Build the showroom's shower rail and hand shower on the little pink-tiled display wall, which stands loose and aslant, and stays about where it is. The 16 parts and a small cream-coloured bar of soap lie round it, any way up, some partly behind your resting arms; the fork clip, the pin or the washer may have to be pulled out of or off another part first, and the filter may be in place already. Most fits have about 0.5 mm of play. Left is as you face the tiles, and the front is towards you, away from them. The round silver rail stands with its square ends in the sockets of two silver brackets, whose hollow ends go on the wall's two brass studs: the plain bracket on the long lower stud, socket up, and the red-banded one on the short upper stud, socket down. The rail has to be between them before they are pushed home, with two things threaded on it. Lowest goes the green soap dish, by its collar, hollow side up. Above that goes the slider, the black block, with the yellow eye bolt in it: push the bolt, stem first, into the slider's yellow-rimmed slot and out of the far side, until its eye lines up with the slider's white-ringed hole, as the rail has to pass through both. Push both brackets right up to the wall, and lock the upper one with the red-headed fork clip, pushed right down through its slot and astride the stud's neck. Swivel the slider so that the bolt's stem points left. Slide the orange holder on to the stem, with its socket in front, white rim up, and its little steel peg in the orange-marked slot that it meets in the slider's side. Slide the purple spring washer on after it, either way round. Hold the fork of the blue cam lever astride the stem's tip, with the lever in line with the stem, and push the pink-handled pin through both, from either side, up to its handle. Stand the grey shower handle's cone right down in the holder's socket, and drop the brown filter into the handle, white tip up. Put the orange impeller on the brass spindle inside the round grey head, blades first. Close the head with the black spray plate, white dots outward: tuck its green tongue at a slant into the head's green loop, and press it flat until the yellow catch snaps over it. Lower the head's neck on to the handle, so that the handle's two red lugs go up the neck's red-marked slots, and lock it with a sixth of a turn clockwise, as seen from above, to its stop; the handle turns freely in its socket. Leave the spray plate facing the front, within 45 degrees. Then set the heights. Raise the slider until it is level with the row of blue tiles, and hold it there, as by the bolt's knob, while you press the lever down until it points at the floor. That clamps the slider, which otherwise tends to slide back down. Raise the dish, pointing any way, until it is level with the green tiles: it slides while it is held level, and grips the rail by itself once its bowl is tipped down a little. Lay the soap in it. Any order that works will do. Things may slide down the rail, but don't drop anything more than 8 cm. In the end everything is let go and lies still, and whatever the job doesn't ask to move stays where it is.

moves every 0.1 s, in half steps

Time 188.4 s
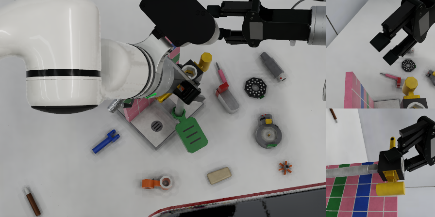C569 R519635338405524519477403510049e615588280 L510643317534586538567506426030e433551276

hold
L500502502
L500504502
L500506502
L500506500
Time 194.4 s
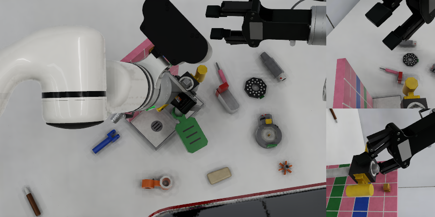C569 R519635338405524519477403510049e615588280 L509655318534586538567506426030e433563277

hold
hold
hold
L500510500
L500516500
L500520500
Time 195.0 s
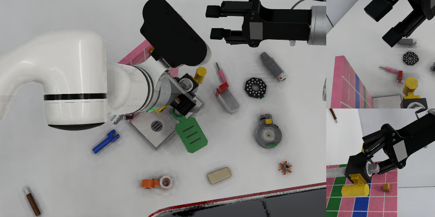C569 R519635338405524519477403510049e615588280 L509657318534586537567506426030e433564276

L500520502
L500514500
L500514500
L500516502
L500520500e499528496
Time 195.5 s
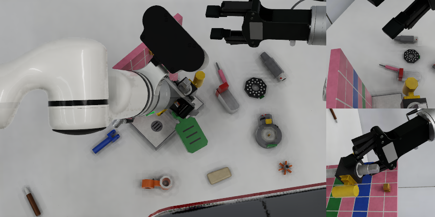C569 R519635338405524519477403510049e615588280 L509661318534586537567506426030e433568276

L500520500e499530494
L500514500
L500514500
L500516502
L500520500
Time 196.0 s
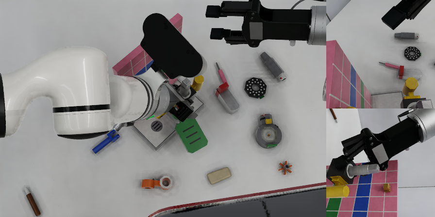C569 R519635338405524519477403510049e615588280 L509665318534586537567506426030e433573275

L500520500
L500514500
L500514500
L500516502e499526492
L500520500e498530489
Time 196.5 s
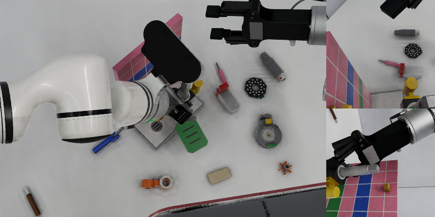C569 R519635338405524519477403510049e615588280 L509670318534586537566506425030e433577274

L500520500
L500514500
L500514500
L500518500
L500520500
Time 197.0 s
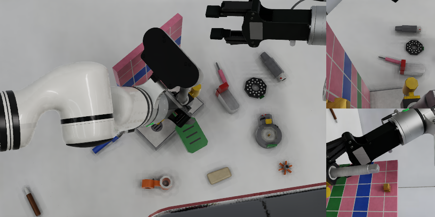C569 R519635338405524519477403510049e615588280 L509674319534586537567506426030e434581273

L500518502
L500512500
L500512500e499520492
L500514500e500522490
L500516500
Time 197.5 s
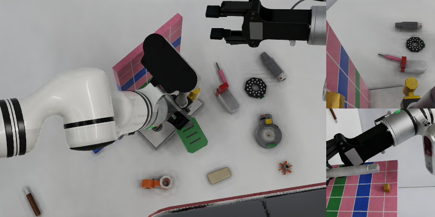C569 R519635338405524519477403510049e615588280 L508678319534586537567506426030e434584272

L500514500
L502512500
L500510500
L500508500
L500508500
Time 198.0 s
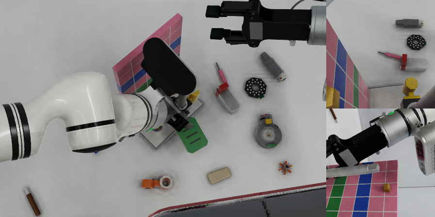C569 R519635338405524519477403510049e615588280 L508680319534586537567506426030e435586271

L500508500
L500508500
L500506500e499516492
L500506500e499516492
L500506500
